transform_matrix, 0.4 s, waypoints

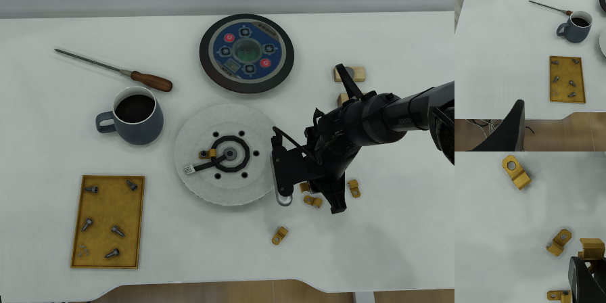R 292 -146 70, 0 2 -100, 98 19 0, 14. L 82 306 354, 75 -2 -66, -1 -100 2, 100. Camera 8 34 863, 41 -4 -91, -5 -100 2
right matrix: -0.190 0.982 0.000 0.292 0.982 0.190 0.018 -0.146 0.018 0.003 -1.000 0.070; gripper: 0.014
left matrix: 0.660 -0.009 0.751 0.082 0.008 -1.000 -0.020 0.306 0.751 0.019 -0.660 0.354; gripper: 0.100

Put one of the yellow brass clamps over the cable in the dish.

right matrix: -0.084 0.996 -0.013 0.337 0.996 0.084 0.003 -0.096 0.004 -0.013 -1.000 0.073; gripper: 0.000
